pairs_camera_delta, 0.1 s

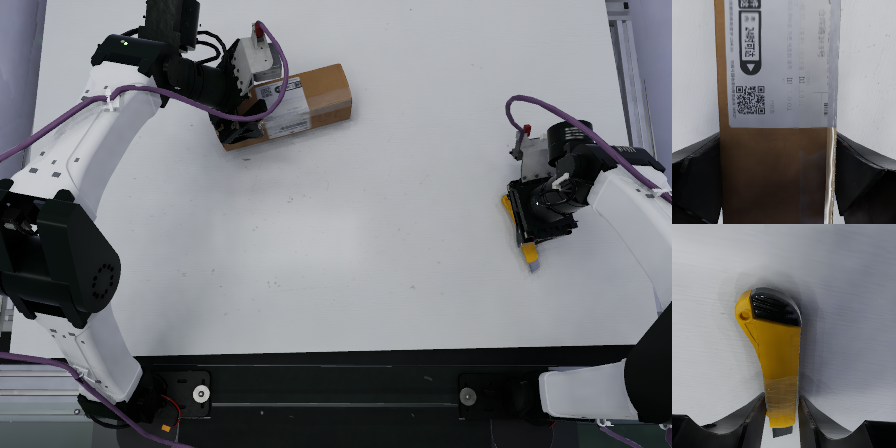R 330 22 746, 1 20 98, 98 -18 3, 23. L -137 -190 728, 66 -4 75, 30 93 -22, 71. Camera 749, 0 -19 -98

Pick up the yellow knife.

R: position x=-9 y=-8 z=-35 rotation rx=+4.4 ry=-3.2 rz=-2.8 grip=-9 | L: position x=-23 y=+2 z=-18 rotation rx=+3.9 ry=+0.1 rz=-7.7 grip=-11
